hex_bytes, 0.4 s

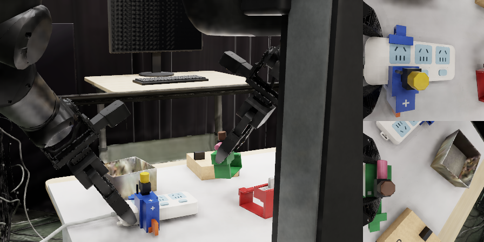R 97 305 1002, -48 84 25, 44 -2 90, 48. L -108 387 864, 53 82 23, 39 0 -92, 69. Camera 400, 0 21 98, 100 0 0

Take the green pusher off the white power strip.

691A448794BD8F3C96F7E800800800800800800B19
